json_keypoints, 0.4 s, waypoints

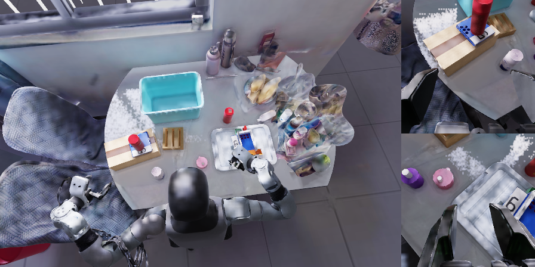R 217 -175 170, 47 51 -72, 74 -67 1, 35. L 147 359 246, 73 -35 -59, -41 -91 4, 82. Camera -21 -20 1068, 37 -2 -93, -8 -100 -1
{"right": {"points": [159.9, -235.9, 255.8, 196.5, -156.2, 169.4, 237.3, -193.2, 170.0]}, "left": {"points": [59.5, 400.6, 317.3, 126.0, 312.1, 248.4, 167.6, 404.9, 244.5]}}

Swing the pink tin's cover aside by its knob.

{"right": {"points": [177.1, -177.7, 205.4, 209.3, -97.1, 118.3, 251.5, -130.9, 119.4]}}
